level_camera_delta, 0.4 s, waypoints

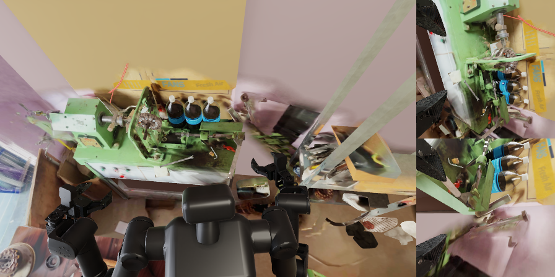R 238 1144 541, -31 46 83, 94 3 34, 95. L -465 1023 343, 29 57 77, 94 0 -35, 95. Camera 1449, -2 87 48, 100 2 0

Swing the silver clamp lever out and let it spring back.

R424493506499513532500
